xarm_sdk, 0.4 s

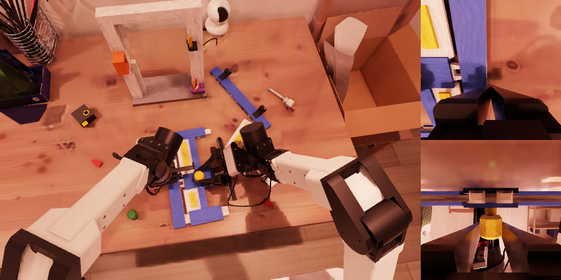R 359 -12 44, -4 94 -34, -100 -4 0, 26. L 379 85 18, 18 0 -98, -4 100 0, 0. Camera 152 -4 752, 40 -7 -91, -16 -99 0
right.set_servo_cartesian([358.5, -11.7, 44.5, -180.0, 70.3, -87.7])
right.set_gripper_position(250)
left.set_servo_cartesian([379.3, 85.3, 18.0, -179.9, 10.5, -177.9])
left.set_gripper_position(0)

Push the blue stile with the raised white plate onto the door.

right.set_servo_cartesian([361.2, -17.3, 25.5, -183.3, 66.2, -93.3])
right.set_gripper_position(0)
left.set_servo_cartesian([378.6, 75.4, 17.6, -180.1, 10.3, -177.5])
